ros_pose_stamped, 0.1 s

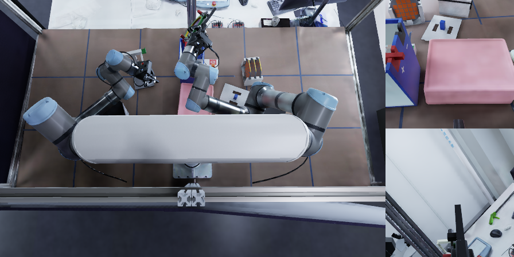R 619 -70 548, 91 -35 -22, -41 -71 -58, 14. L 434 205 302, -6 -57 -82, -99 11 0, 0. Camera -141 -15 1607, 21 1 -98, -1 -100 -1
right_pose: {position: {x: 0.6194, y: -0.0704, z: 0.5481}, orientation: {x: -0.686, y: 0.373, z: -0.619, w: 0.083}}
right_gripper: {position: 0.0144}
left_pose: {position: {x: 0.4344, y: 0.2049, z: 0.3016}, orientation: {x: 0.638, y: -0.709, z: 0.200, w: 0.225}}
left_gripper: {position: 0.0000}

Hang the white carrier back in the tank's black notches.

right_pose: {position: {x: 0.6301, y: -0.0741, z: 0.5367}, orientation: {x: -0.745, y: 0.330, z: -0.578, w: 0.043}}
right_gripper: {position: 0.0000}
left_pose: {position: {x: 0.4344, y: 0.2049, z: 0.3016}, orientation: {x: 0.639, y: -0.708, z: 0.200, w: 0.225}}
